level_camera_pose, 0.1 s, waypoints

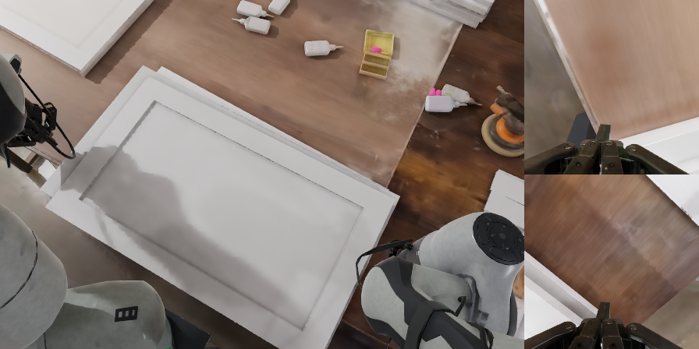R 251 861 123, -10 99 -2, 22 1 -98, 0. L -484 886 442, 17 98 -4, 74 -11 66, 1. Camera 955, 0 93 37, 100 0 0
R563715281490599498522501402000 L379722360517598496574489566001

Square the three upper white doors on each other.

R561720276491600501503501400000 L380726366514599495567494574000
